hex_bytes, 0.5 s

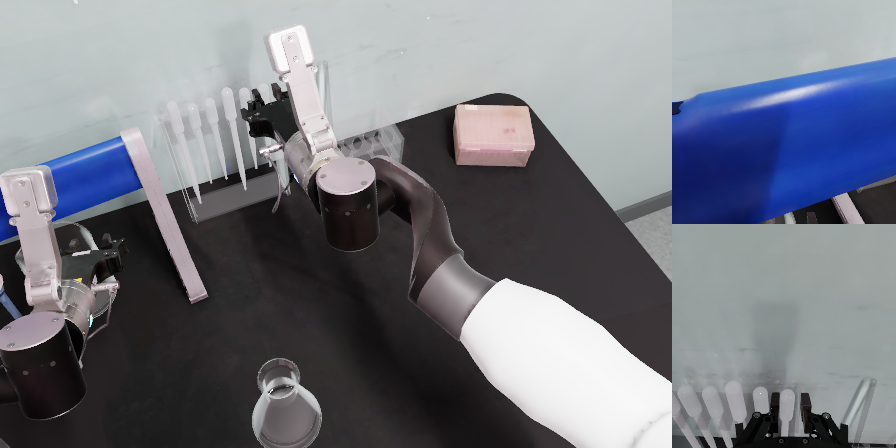R -88 586 599, -40 26 88, 91 0 41, 20. L -311 681 429, -17 52 84, 98 0 20, 33. Camera 796, 0 83 56, 100 0 0

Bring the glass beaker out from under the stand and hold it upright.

7F87F782D7FD7FF7FEBCA8027F084480C7F97EC8D3
